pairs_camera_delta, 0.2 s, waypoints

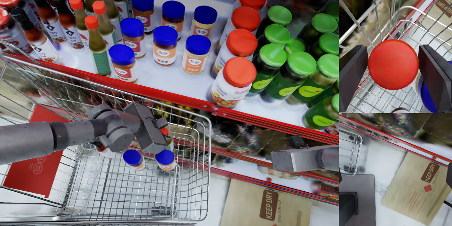R 327 123 649, -9 15 98, 99 -9 10, 80. L -18 67 773, 46 20 87, 44 80 -42, 37. Camera 562, 6 -43 -90

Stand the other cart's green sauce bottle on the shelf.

R: position x=-2 y=+1 z=+0 rotation rx=-0.1 ry=+0.0 rz=-0.1 | L: position x=-1 y=+1 z=+1 rotation rx=-0.1 ry=+0.0 rz=-0.3 grip=-17
